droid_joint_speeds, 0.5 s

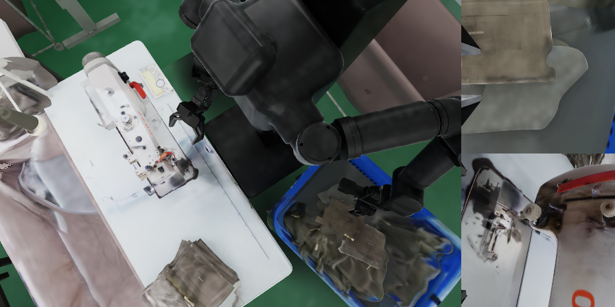R joints 45 -21 23 -135 -2 21 -13, 256 -84 79, 82 29 -50, 34 -94 0, 106. L joints 99 20 34 -108 -31 -7 -18, -183 510 19, 9 13 -99, -86 -48 -14, 45. Camera 219 222 1050, -10 -15 -98, -84 54 0

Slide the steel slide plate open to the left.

[0.00, 0.00, 0.00, 0.00, 0.00, 0.00, 0.00, 0.00, 0.13, -0.05, 0.08, -0.11, 0.04, -0.03, -0.02, 0.58]
